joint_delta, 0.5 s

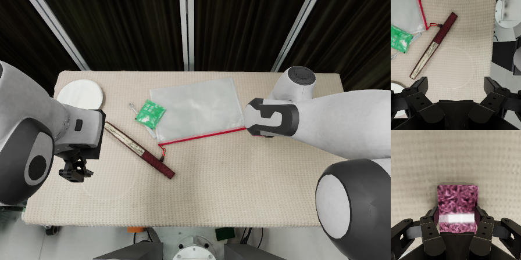R joints 0 24 -1 -130 2 153 43, 530 -258 24, -1 1 -100, -100 1 2, 54. L joints -1 -40 1 -153 -1 113 45, 333 251 298, 0 -3 -100, -100 -1 0, 85. Camera 184 -1 864, 36 0 -93, 2 -100 0

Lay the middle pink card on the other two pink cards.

R508494496480492526507488
